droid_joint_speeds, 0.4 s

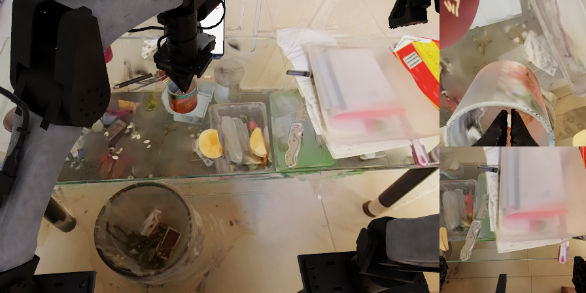R joints -14 77 99 -84 -5 -12, 275 -331 307, 48 -3 -88, -3 -100 1, 94. L joints -34 142 133 -81 -1 -6, 402 15 54, 1 1 -100, -48 -88 -1, 6. Camera -82 0 558, 54 -8 -84, -8 -100 5

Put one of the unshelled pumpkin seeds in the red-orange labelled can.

[0.00, 0.00, 0.00, 0.00, 0.00, 0.00, 0.00, 0.00, -0.02, -0.03, 0.03, 0.00, 0.01, 1.00]
